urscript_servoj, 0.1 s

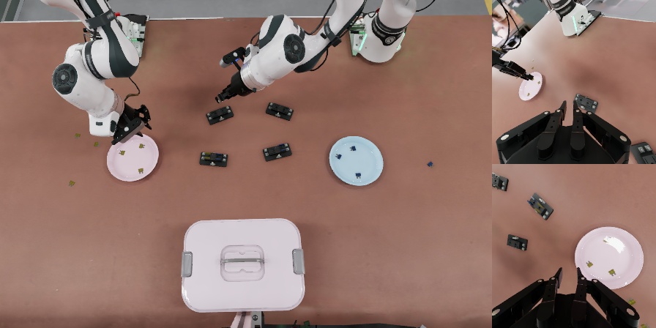R joints 30 2 -10 -146 22 144 -37, 401 -346 103, -11 20 -97, 60 -77 -22, 35. L joints -29 25 -34 -121 -46 165 122, 309 -80 153, -12 -60 -79, -71 61 -35, 18. Camera 869 28 1034, -35 -3 -94, -1 100 -2
servoj([0.5171, 0.0340, -0.1753, -2.5510, 0.3905, 2.5149, -0.6371]) # right
rq_move(155) # right
servoj([-0.4978, 0.4413, -0.5950, -2.1045, -0.8037, 2.8770, 2.1362]) # left
rq_move(202) # left

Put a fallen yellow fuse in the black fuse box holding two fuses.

servoj([0.4815, -0.0132, -0.2087, -2.5952, 0.3200, 2.5320, -0.5365]) # right
rq_move(156) # right
servoj([-0.5072, 0.4819, -0.5904, -2.0701, -0.7992, 2.8968, 2.1666]) # left
rq_move(203) # left
